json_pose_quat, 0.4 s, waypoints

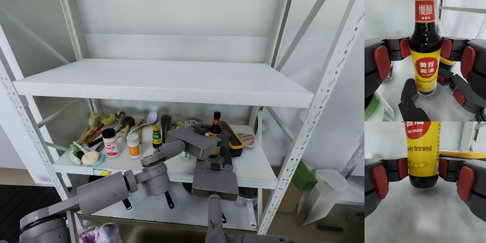R 847 -169 47, 99 -15 -2, -15 -99 -2, 58. L 859 -171 153, 76 -59 -27, -62 -78 -4, 49. Base. Camera 130 0 625, 87 0 -50, 0 -100 1
{"right": {"position": [0.847, -0.169, 0.047], "rotation": [0.044, 0.712, -0.063, 0.698], "gripper": 0.058}, "left": {"position": [0.859, -0.171, 0.153], "rotation": [0.182, 0.749, -0.275, 0.575], "gripper": 0.049}, "base": [0.000, 0.000, 0.000]}

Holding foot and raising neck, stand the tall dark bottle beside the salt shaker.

{"right": {"position": [0.853, -0.172, 0.044], "rotation": [0.048, 0.712, -0.060, 0.698], "gripper": 0.044}, "left": {"position": [0.858, -0.173, 0.151], "rotation": [0.182, 0.745, -0.274, 0.581], "gripper": 0.041}}
